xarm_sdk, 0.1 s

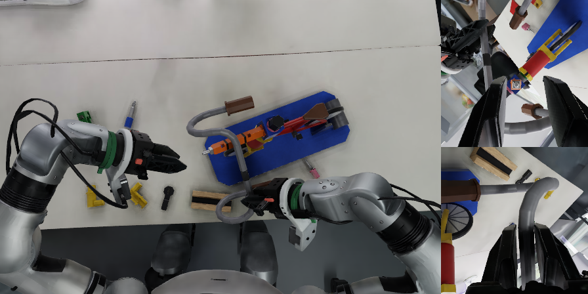R 184 -50 191, 1 66 -75, -62 59 51, 12. L 243 76 239, -7 -79 -60, 57 47 -68, 28. Camera 176 -7 862, 15 2 -99, 3 -100 -1
right.set_servo_cartesian([183.7, -50.4, 190.6, 145.7, 24.3, -149.5])
right.set_gripper_position(126)
left.set_servo_cartesian([242.8, 75.9, 239.5, -131.7, 24.8, 154.7])
left.set_gripper_position(294)

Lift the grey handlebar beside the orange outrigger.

right.set_servo_cartesian([183.5, -48.5, 192.5, 145.9, 25.0, -149.2])
right.set_gripper_position(0)
left.set_servo_cartesian([243.1, 76.0, 239.7, -131.7, 24.9, 154.7])
left.set_gripper_position(293)
